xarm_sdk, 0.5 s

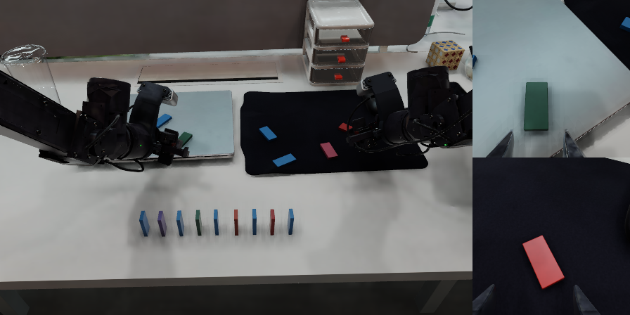R 492 -244 35, 75 28 -60, 34 -94 -1, 53. L 465 145 54, 68 -42 -60, -52 -86 2, 36. Camera -100 35 520, 74 -2 -68, -5 -100 -3
right.set_servo_cartesian([492.3, -244.0, 34.9, -179.3, -53.0, 19.6])
right.set_gripper_position(521)
left.set_servo_cartesian([464.7, 145.0, 54.1, 177.8, -53.1, -29.3])
left.set_gripper_position(350)

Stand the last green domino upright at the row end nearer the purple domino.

right.set_servo_cartesian([494.5, -244.0, 38.5, -179.6, -53.8, 20.3])
right.set_gripper_position(533)
left.set_servo_cartesian([467.0, 144.5, 56.6, 178.2, -53.8, -29.6])
left.set_gripper_position(365)
